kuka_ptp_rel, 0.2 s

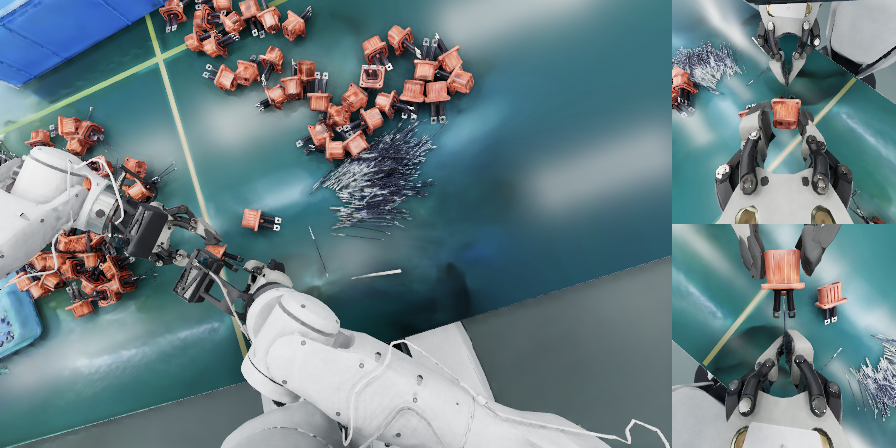R joints -96 -70 49 -123 -86 4 64, 265 -3 62, 43 41 -80, 66 -75 -3, 0. L joints 7 -78 43 -46 87 -42 77, 325 51 90, -62 -62 -48, -71 71 0, 34. Camera 209 -269 713, 14 17 -98, -32 -93 -21

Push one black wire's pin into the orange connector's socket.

R: PTP_REL {A1 0.97, A2 -0.95, A3 -0.26, A4 0.52, A5 -0.12, A6 -0.04, A7 0.79}
R: GRIP(0.0)
L: GRIP(0.0)
